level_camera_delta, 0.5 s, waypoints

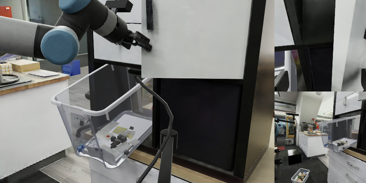R 6 116 911, 58 50 64, 74 0 -68, 85. Camera 570, 0 28 96, 100 0 0

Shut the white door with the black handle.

R506499544500492500501
